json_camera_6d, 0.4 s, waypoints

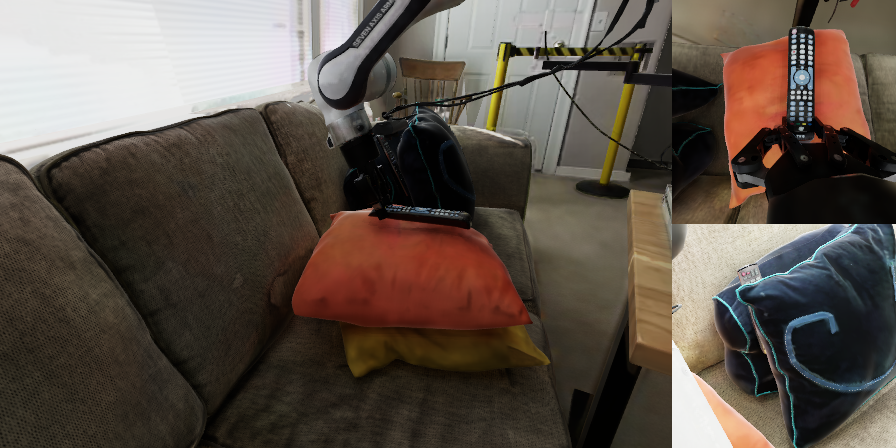R 109 -28 885, 41 90 14, -36 30 -88, 50. Camera 571, 0 -91 -41
{"arm": {"position": [0.109, -0.028, 0.885], "rotation": [0.839, -0.309, -0.448, -0.361, 0.302, -0.883], "gripper": 0.050}}

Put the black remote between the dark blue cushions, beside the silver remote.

{"arm": {"position": [0.114, -0.066, 0.879], "rotation": [0.834, -0.310, -0.455, -0.366, 0.307, -0.879], "gripper": 0.009}}
